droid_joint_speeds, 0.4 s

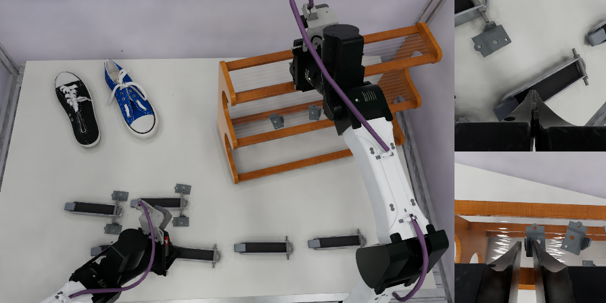R joints 12 107 116 -38 -2 -1, 515 -194 316, 84 21 -49, 24 -97 0, 16. L joints -43 69 15 18 7 -25, 191 78 34, 50 -64 -58, -50 -76 42, 0. Camera 7 2 1003, 41 -5 -91, -4 -100 4

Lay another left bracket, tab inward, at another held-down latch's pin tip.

[0.00, 0.00, 0.00, 0.00, 0.00, 0.00, 0.82, -0.01, 0.00, 0.00, 0.01, 0.01, 0.02, 1.00]
